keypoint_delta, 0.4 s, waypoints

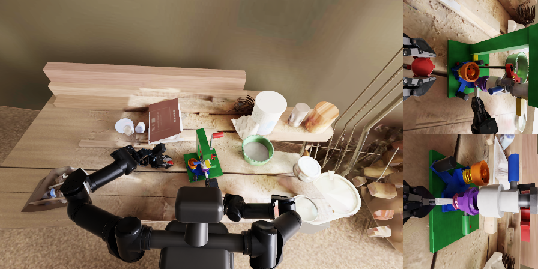R 62 1244 495, -20 48 85, 97 0 23, 0. L -167 1153 574, 69 71 18, 25 0 -97, 35. Camera 1276, 2 83 56, 100 -2 0

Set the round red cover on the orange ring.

R499497503500497502500497502 L548493520496500489514500464
